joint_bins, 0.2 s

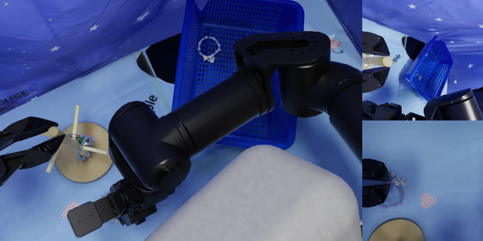R joints -59 -7 88 -107 -78 75 -23, 211 148 63, 0 35 -94, 100 1 0, 5. L joints 40 97 26 -124 58 12 -41, 370 165 268, 11 -78 -62, -99 -14 0, 19. Camera 158 26 1012, 18 -9 -98, -44 -90 0

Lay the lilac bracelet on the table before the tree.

121 131 143 136 128 112 132 0 128 128 128 128 128 128 128 0
